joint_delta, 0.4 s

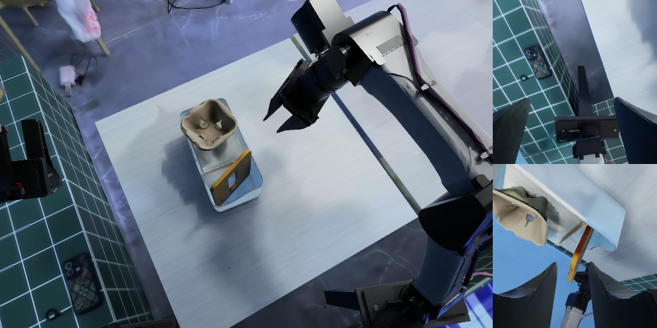R joints 24 118 122 -76 -15 69, 372 -58 202, 17 37 -92, -63 -67 -38, 32. L joints 10 86 110 -88 5 10, 272 348 297, 45 -1 -89, -2 -100 0, 87. Camera 81 42 762, 35 -5 -94, -14 -99 0

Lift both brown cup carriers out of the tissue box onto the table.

R537624657456463636499
